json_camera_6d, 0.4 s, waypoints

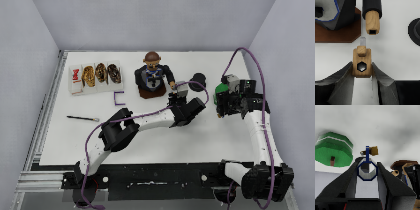R 293 15 922, -21 -11 97, -95 26 -18, 36. L 82 -33 1016, -19 -65 74, 98 -20 8, 26. Camera 962, 3 -50 -87
{"right": {"position": [0.293, 0.015, 0.922], "rotation": [0.235, 0.959, 0.159, -0.949, 0.262, -0.178], "gripper": 0.036}, "left": {"position": [0.082, -0.033, 1.016], "rotation": [-0.095, -0.736, -0.670, 0.978, -0.196, 0.076], "gripper": 0.026}}

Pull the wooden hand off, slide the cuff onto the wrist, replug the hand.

{"right": {"position": [0.242, -0.022, 0.946], "rotation": [0.206, 0.889, 0.410, -0.960, 0.264, -0.091], "gripper": 0.000}, "left": {"position": [0.057, -0.031, 1.012], "rotation": [-0.322, -0.743, -0.587, 0.943, -0.305, -0.131], "gripper": 0.016}}
